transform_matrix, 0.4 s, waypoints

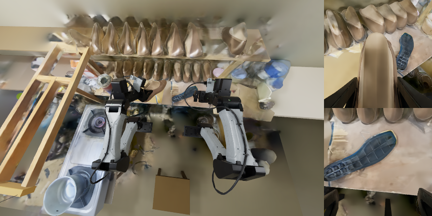R 227 -202 161, 54 15 -83, 9 -99 -11, 98. L 213 148 211, 65 -54 -53, -51 -83 21, 49. Camera -63 12 718, 30 7 -95, 10 -99 -4
right matrix: 0.834 0.095 0.543 0.227 0.018 -0.989 0.145 -0.202 0.551 -0.112 -0.827 0.161; gripper: 0.098
left matrix: 0.558 -0.511 0.654 0.213 -0.135 -0.834 -0.535 0.148 0.819 0.210 -0.534 0.211; gripper: 0.049

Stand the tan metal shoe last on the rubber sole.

right matrix: 0.834 0.095 0.544 0.227 0.018 -0.989 0.145 -0.202 0.552 -0.111 -0.827 0.161
left matrix: 0.383 -0.780 0.495 0.257 -0.286 -0.609 -0.739 -0.009 0.878 0.142 -0.457 0.157; gripper: 0.007
